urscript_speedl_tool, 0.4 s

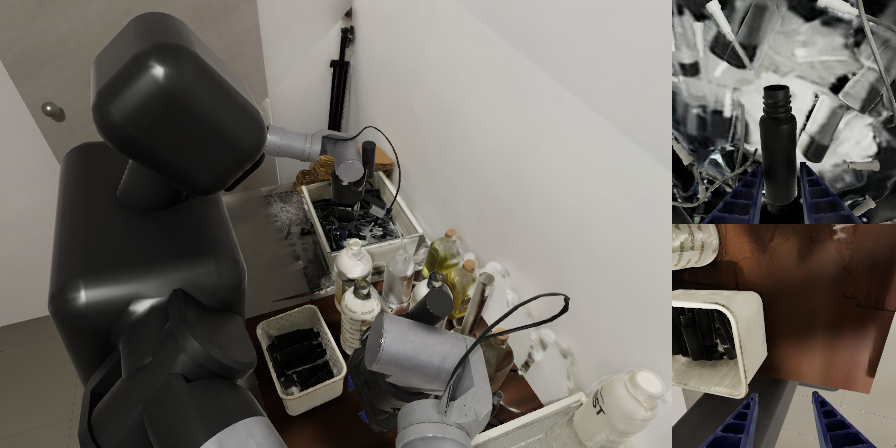R 36 708 301, -17 95 26, 38 30 -87, 39. L 29 886 868, 5 100 -1, -21 0 -98, 28. Camera 906, 0 70 72, 100 0 0

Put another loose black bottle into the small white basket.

speedl(in_tool([0.000, 0.000, 0.000, 0.00, 0.00, 0.00]), a=5) # right
rq_move(157) # right
speedl(in_tool([-0.001, 0.005, -0.018, 0.00, 0.00, -0.01]), a=5) # left
rq_move(230) # left
